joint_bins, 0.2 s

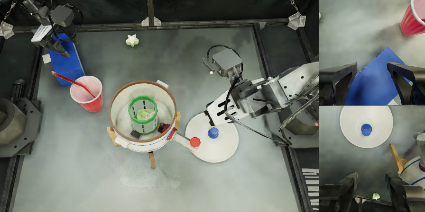R joints 26 -14 23 -26 81 93, -47 -170 209, 36 21 -91, -47 88 2, 46. L joints 66 -5 32 -30 67 104, 237 266 114, -20 -43 -88, -93 37 3, 49. Camera -317 -14 778, 44 -1 -90, -3 -100 0

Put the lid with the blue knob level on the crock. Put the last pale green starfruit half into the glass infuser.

127 128 138 129 116 126 214 120 135 120 134 129 126 235
